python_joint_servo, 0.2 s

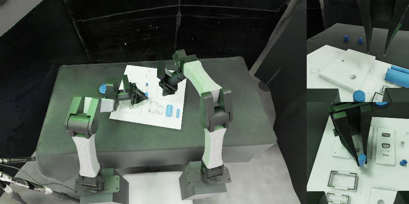R joints 10 117 102 -62 -41 -67, 403 -92 106, 4 68 -74, 99 -11 -5, 29. L joints -13 120 61 36 65 18, 417 8 52, 18 -97 -17, -98 -20 6, 13. Camera -117 -12 889, 51 -2 -86, -7 -100 -2
right.servo_j([0.180, 2.046, 1.774, -1.083, -0.719, -1.171])
right.gripper.move(0.029)
left.servo_j([-0.218, 2.102, 1.069, 0.626, 1.136, 0.314])
left.gripper.move(0.013)

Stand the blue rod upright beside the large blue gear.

right.servo_j([0.208, 1.886, 1.563, -0.831, -0.570, -0.870])
left.servo_j([-0.139, 1.985, 0.912, 0.798, 1.037, 0.244])
left.gripper.move(0.006)
